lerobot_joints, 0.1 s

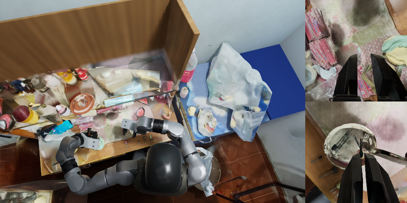R joints -98 10 67 30 90 79 -23, 211 137 76, 18 21 -96, 98 -14 15, 3. L joints 44 73 46 16 -13 -54 -71, 143 336 120, 38 -36 -85, -90 9 -43, 15. Camera 45 49 1081, 30 1 -95, 9 -100 1
{"right_j1.pos": -97.7, "right_j2.pos": 9.7, "right_j3.pos": 66.5, "right_j4.pos": 30.0, "right_j5.pos": 89.6, "right_j6.pos": 79.2, "right_j7.pos": -22.5, "right_grip.pos": 4, "left_j1.pos": 44.0, "left_j2.pos": 72.7, "left_j3.pos": 45.8, "left_j4.pos": 16.2, "left_j5.pos": -12.5, "left_j6.pos": -53.5, "left_j7.pos": -70.9, "left_grip.pos": 19}

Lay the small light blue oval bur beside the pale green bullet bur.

{"right_j1.pos": -97.8, "right_j2.pos": 9.6, "right_j3.pos": 66.5, "right_j4.pos": 29.7, "right_j5.pos": 90.0, "right_j6.pos": 79.1, "right_j7.pos": -22.3, "right_grip.pos": 0, "left_j1.pos": 44.0, "left_j2.pos": 72.7, "left_j3.pos": 45.8, "left_j4.pos": 16.2, "left_j5.pos": -12.5, "left_j6.pos": -53.5, "left_j7.pos": -70.9, "left_grip.pos": 19}
